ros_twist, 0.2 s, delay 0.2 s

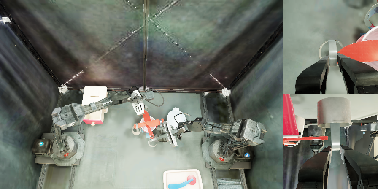R 46 -70 133, -26 85 -46, -96 -29 0, 13. L 244 4 144, 11 -40 -91, -96 -28 1, 10. Camera -220 5 1233, 45 1 -89, 2 -100 0

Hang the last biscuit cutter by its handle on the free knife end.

right_twist: {linear: {x: 0.035, y: 0.012, z: -0.020}, angular: {x: 0.00, y: 0.00, z: 0.00}}
right_gripper: {position: 0.000}
left_twist: {linear: {x: -0.024, y: -0.007, z: -0.022}, angular: {x: 0.00, y: 0.00, z: 0.00}}
left_gripper: {position: 0.000}
